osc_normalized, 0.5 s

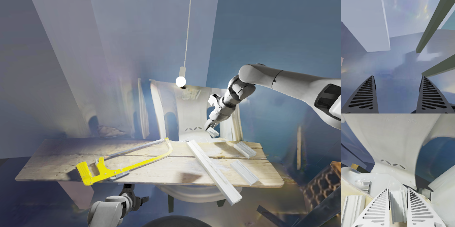R 673 -212 69, 35 16 -92, 43 -90 1, 47. L 431 216 -248, 51 -3 -86, -2 -100 2, 119. Base. Camera 38 23 592, 84 -1 -55, -1 -100 0

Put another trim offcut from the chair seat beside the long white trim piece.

[-0.539, -0.466, -0.100, -0.006, 0.017, 0.169, 0.28, 0.000, 0.000, 0.000, 0.000, 0.000, 0.000, -0.98, 0.000, 0.000, -0.002]
